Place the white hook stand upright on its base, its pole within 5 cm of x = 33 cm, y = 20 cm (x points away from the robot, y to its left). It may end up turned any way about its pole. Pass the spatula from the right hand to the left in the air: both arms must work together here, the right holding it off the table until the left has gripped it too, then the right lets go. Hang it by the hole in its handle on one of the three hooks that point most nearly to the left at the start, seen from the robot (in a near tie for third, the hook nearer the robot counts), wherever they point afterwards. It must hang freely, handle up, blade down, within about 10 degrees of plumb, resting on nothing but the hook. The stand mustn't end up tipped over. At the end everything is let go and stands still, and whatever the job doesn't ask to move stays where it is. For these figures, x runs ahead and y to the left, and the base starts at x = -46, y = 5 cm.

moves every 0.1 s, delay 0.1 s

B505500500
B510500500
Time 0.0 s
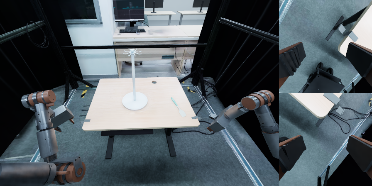C541 R612654358500595530575481563072e650630287 L391654358503597525578482560072e419634290 E500541

B515500500
B518500500
B520500500
B520500500
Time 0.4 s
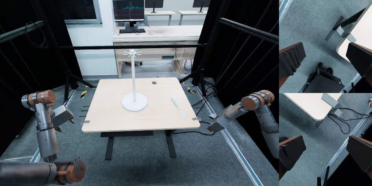C541 R610657360499595530575481563072e648632288 L389657358503597525577482561072e418637291 E500541

B520500500
B520500500
B520500500
B520500500
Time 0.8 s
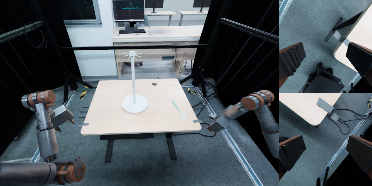C541 R611656360500595530576481563072e648631288 L389656361503597525578482560072e418635292 E500541

B520500500
B520500500
B515500500
B510500500
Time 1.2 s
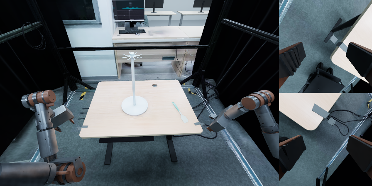C541 R618657358499595530575481564072e656633286 L396658354502597525577482561072e426637286 E500541

B505500500
hold
hold
hold
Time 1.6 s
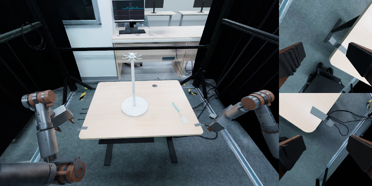C540 R609654353499595530575481563072e647629281 L388654352502597525577482561072e417633284 E500541

L502500503501502500500e500500500
L509500511503507499500e501499501
L519499522506514499500e502498503
L528496531509521499500e502497504
L538493537512526498500e503496505
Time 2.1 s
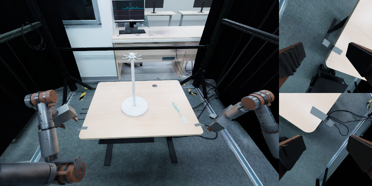C540 R609654353499595530575481563072e647629281 L393654358508595531586478546072e417633284 E500541

L547490541515529497500e504495506
L555486543517532496500e505495507
L562481542519533496500e505494508
L568476539522532496500e505494507
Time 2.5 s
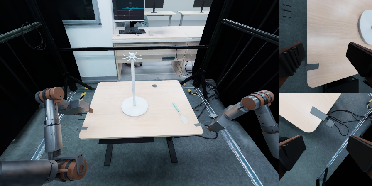C540 R609654353499595530575481563072e647629281 L415648377530584545595469495072e419631286 E500541

L570471534524530495500e505495506
L569467529524528494500e505494506
L566464523524525494500e505494507
L562462519524521493500e505494506
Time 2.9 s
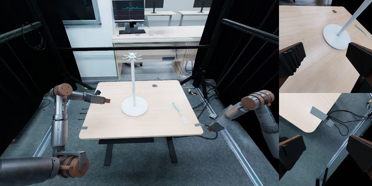C540 R609654353499595530575481563072e647629281 L445635392558562553578474443072e421628289 E500541

L554463514522518493500e505494505
L547465510520515493500e505495505
L538468507518511494500e504496504
L530474504514507495500e503497502
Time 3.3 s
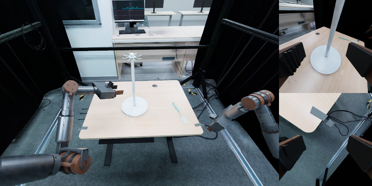C540 R609654353499595530575481563072e647629281 L468618399577537552558491419072e423626292 E500541

L520481502510505496500e502498502
L511489501506503498500e501498502
L504497501e501499501
hold
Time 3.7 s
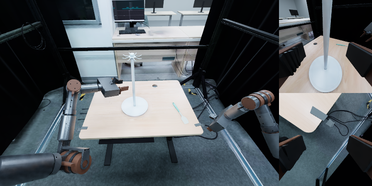C540 R609654353499595530575481563072e647629281 L476611400582526551553500415072e424625293 E500541

hold
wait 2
L509499505e504496503
L526496514e510488509
L529495514e511487510
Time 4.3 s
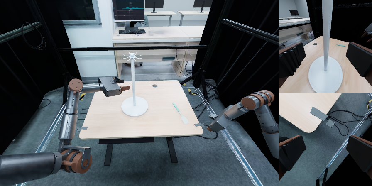C540 R609654353499595530575481563072e647629281 L479611402582526551553500415072e425624294 E500541

L514497506e506493505
L503499501
hold
hold
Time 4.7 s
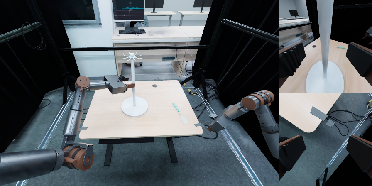C540 R609654353499595530575481563072e647629281 L485610404582526551553500415072e428621296 E500541

hold
L505502503500500500490
L509503505500500500490
L506502503e484505505
L506502503500500500489e478507506
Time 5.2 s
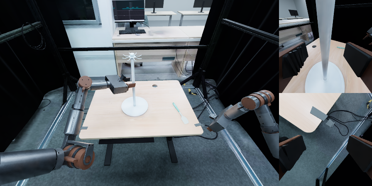C540 R609654353499595530575481563072e647629281 L487610406582526551553500415063e427620296 E500541

L508504503500501500489
L505504503
L505502503500500500489e485502506
L506502503500500501489e480503507
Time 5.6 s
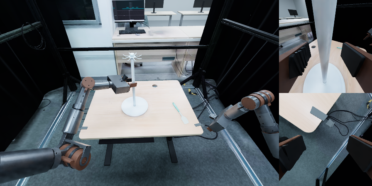C540 R609654353499595530575481563072e647629281 L490611407582525551552500415049e422621298 E500541

L505504503
L503502502
L501500501500500500460e488502503
L501500500500500499460e488503503
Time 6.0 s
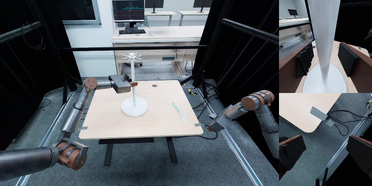C540 R609654353499595530575481563072e647629281 L491612408582526550552500415032e418622301 E500541

L498502500500500500479
L500501500499499500481
L500501500499499500481
L500500499499500499481
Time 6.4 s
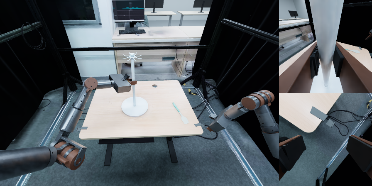C540 R609654353499595530575481563072e647629281 L492611409582526551552502415020e415622301 E500541

L500494500
L500489500
L500492500e485499507
L500492500e481499509
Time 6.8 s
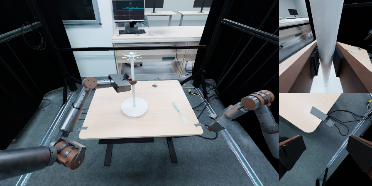C540 R609654353499595530575481563072e647629281 L491610408582526550553498415020e415621302 E500541

L500489500
L500492500
L500497500
Le492500503
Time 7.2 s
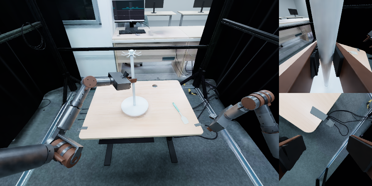C540 R609654353499595530575481563072e647629281 L491607408582527551553498415020e410621304 E500541

Le492500503
hold
hold
hold
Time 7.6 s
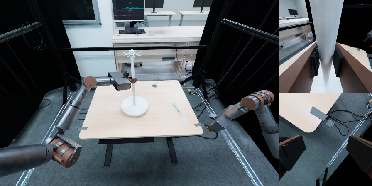C540 R609654353499595530575481563072e647629281 L491607408582527550553499415020e409621305 E500541

hold
hold
hold
L488502497e492504498
L460505487498502499490e472513493
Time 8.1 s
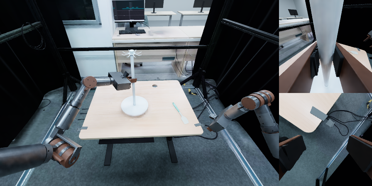C540 R609654353499595530575481563072e647629281 L491607408582527550552499415020e407622304 E500541

L433505474498505499490e452519486
L423501463500506500490e443520481
L433498459502507501490e447516479
L457499470502505502490e465509485
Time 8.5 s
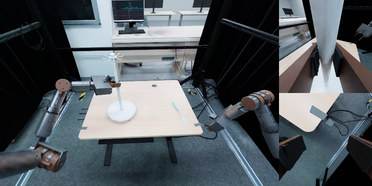C540 R609654353499595530575481563072e647629282 L464607394586527543545498411020e390628299 E500541

L483500489e486503494
L497500499
hold
hold
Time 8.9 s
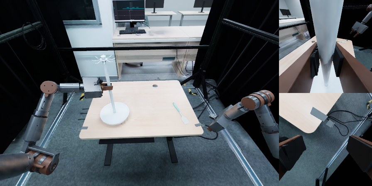C540 R609654353499595530575481563072e647629281 L457607389587527540542500409020e382630296 E500541

hold
L500507500
L500513500
L500510500
L500506500
L500507500
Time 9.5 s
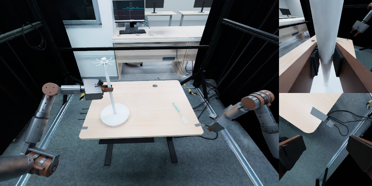C540 R609654353499595530575481563072e647629281 L457610389587527540542500409020e383631294 E500541

L500508500
L500507500
L500504499500500499531
L500501499500500499531
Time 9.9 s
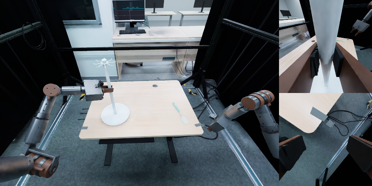C540 R609654353499595530575481563072e647629281 L457611389588526541542501409025e383631294 E500541

L500501500500500500519
hold
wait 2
L496496499
L493491497
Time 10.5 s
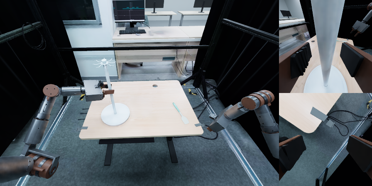C540 R609654353499595530575481563072e647629281 L457611389588525541542501409050e383631293 E500541

L495494498
L495494498
L492491496
L494494498
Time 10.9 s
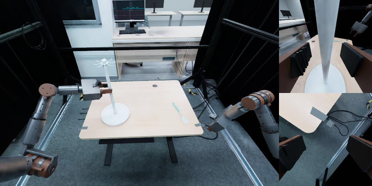C540 R609654353499595530575481563072e647629281 L454608388588526541542500409050e381631293 E500541

L495494499500500500506
L493491497499500500506
L495493498
L495493498
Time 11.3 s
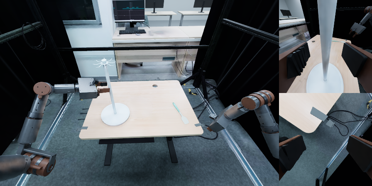C540 R609654353499595530575481563072e647629281 L452605387588526540542500409056e379630294 E500541

L492491497
L494494498
L495494498
L493491497
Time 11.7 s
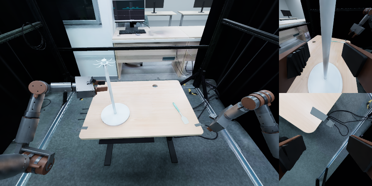C540 R609654353499595530575481563072e647629281 L449602386588526540542499409056e377630294 E500541

L495493498
L498498500
hold
hold
